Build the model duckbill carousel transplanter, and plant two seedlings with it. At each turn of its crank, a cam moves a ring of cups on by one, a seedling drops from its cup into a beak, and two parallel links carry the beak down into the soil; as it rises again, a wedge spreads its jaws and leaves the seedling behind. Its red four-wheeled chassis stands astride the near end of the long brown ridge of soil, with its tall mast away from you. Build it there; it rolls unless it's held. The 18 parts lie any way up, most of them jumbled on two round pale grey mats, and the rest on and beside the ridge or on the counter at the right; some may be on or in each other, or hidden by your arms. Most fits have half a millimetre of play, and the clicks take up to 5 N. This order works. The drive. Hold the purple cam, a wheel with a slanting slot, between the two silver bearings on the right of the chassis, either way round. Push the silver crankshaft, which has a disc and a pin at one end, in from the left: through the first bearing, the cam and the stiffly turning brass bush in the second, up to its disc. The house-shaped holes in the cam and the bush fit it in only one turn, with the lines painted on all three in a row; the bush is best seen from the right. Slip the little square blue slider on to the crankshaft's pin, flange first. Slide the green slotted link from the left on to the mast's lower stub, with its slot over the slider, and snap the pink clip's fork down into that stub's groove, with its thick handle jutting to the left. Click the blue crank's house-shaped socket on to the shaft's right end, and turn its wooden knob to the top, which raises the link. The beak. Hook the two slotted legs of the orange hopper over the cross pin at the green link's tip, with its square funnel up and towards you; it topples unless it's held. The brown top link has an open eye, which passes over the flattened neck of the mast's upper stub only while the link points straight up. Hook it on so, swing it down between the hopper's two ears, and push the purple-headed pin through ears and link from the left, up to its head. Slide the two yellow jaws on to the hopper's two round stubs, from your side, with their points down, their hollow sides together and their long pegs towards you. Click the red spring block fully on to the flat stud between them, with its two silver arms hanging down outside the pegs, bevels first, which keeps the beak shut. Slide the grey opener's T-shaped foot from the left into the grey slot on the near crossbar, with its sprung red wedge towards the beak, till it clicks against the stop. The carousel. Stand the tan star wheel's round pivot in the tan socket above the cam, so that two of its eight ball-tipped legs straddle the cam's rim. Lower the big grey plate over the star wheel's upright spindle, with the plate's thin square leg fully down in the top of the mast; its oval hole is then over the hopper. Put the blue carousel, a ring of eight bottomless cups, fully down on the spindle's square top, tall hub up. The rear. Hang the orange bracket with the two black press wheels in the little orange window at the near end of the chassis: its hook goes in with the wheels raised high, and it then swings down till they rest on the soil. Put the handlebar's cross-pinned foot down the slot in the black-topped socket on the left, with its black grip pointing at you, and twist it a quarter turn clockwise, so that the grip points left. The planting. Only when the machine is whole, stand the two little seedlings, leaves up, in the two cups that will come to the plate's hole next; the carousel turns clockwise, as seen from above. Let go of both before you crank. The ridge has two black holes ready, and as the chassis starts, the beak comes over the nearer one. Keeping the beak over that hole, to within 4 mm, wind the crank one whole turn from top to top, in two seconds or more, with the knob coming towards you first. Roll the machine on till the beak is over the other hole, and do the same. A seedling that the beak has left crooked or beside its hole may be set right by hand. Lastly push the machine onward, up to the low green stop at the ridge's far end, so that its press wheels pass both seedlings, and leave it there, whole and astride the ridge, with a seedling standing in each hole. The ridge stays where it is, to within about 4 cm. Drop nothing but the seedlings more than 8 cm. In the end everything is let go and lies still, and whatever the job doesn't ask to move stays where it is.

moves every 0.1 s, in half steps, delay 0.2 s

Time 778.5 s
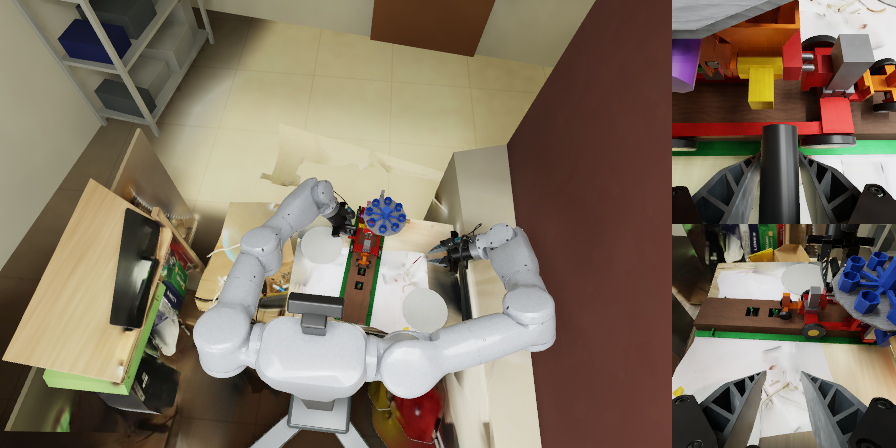C561 R580791381431571513517499599026e609706309 L520825420549587491481500402028e454743362

hold
hold
hold
hold
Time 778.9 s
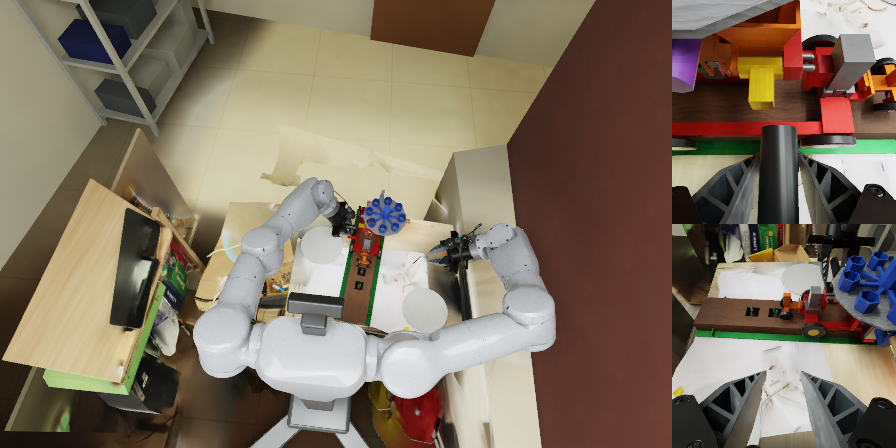C561 R580791381431571513517499599026e609706309 L520825420549587491481500402028e455742362

L501500502500502500514e514498498
L501500502500502500513e514498498
L500500500498500501509
hold
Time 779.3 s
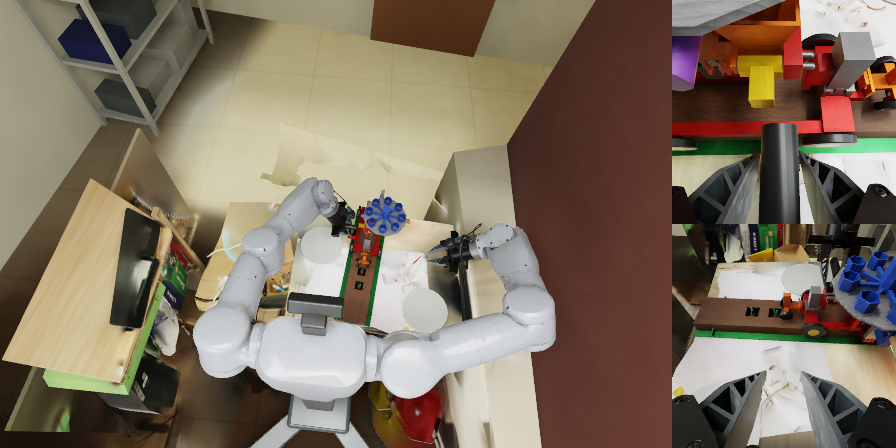C561 R580791381431571513517499599026e609706309 L519825421549587491480501402035e455742362

hold
hold
hold
hold
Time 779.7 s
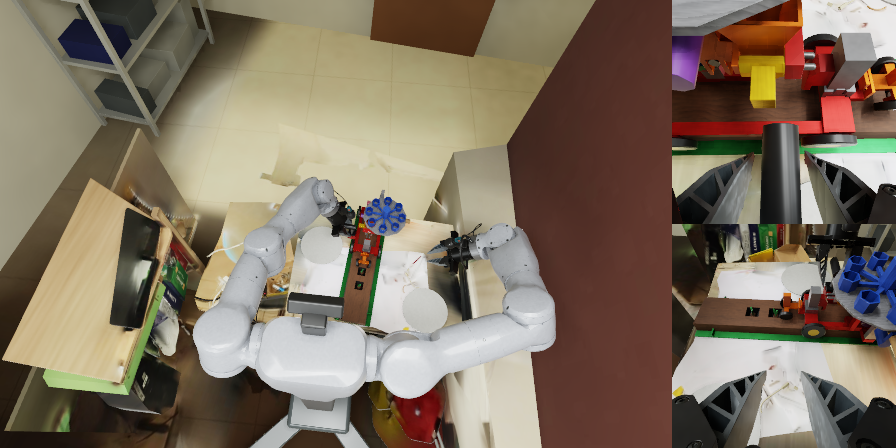C561 R580791381431571513517499599026e609706309 L519825421549587490480500402039e456742362

L492486501
L485472505
L477464508
L478464505
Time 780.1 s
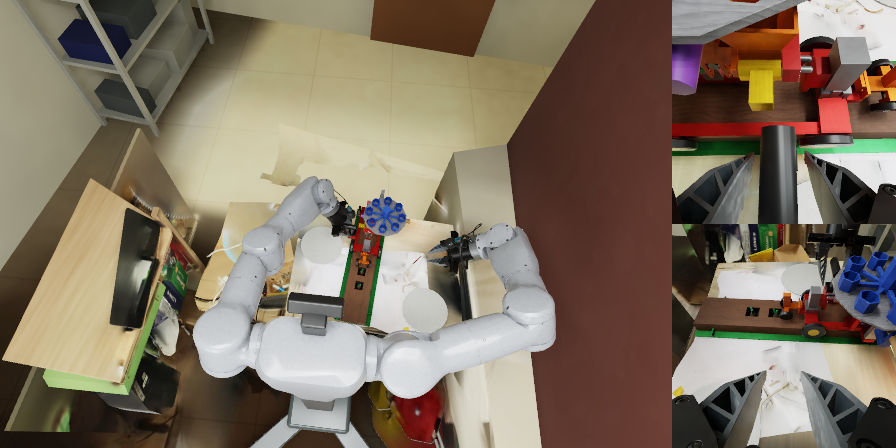C561 R580791381431571513517499599026e609706309 L519823420548587490480500402039e454742362

L474456505
L468448508
L454438501
L445434490
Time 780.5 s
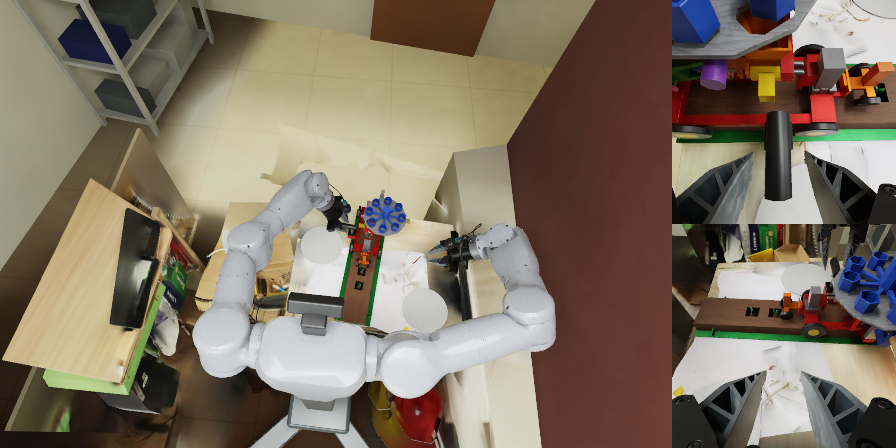C561 R580791381431571513517499599026e609706309 L514815421548587490480500402039e444739364

L432436471
L426440457
L452468471
L483490492
